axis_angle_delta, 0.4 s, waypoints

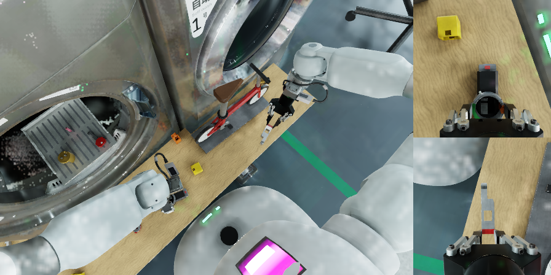R 295 -401 288, -11 34 -93, 96 28 -1, 24. L 337 81 266, -2 0 -100, -95 31 2, 53. Camera 203 13 1180, 23 -20 -95, -66 -75 0

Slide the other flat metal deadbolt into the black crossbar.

right position: -0.5 6.1 0.1; rotation: -0.33 -0.02 -0.94 6.3; gripper: 0.7
left position: 0.5 -0.4 -0.1; rotation: -0.21 -0.94 -0.28 1.0; gripper: 6.8
